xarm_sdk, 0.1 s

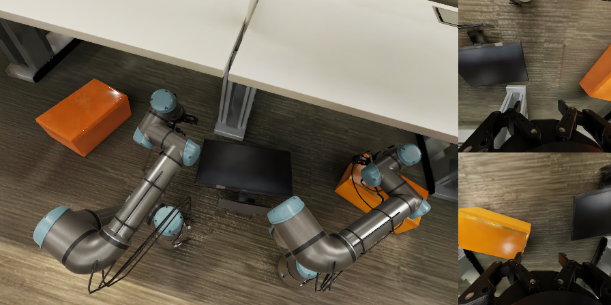R 450 -469 374, 41 -2 -91, 8 100 2, 88. L 372 379 436, 51 1 -86, -3 100 -1, 87. Camera -299 102 1289, 56 4 -83, 25 -96 12
right.set_servo_cartesian([450.0, -468.5, 374.3, 179.0, 23.9, 174.9])
right.set_gripper_position(850)
left.set_servo_cartesian([372.2, 378.5, 436.2, -179.4, 30.6, -178.1])
left.set_gripper_position(849)

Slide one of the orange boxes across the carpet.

right.set_servo_cartesian([464.0, -489.0, 367.2, 178.8, 22.9, 173.9])
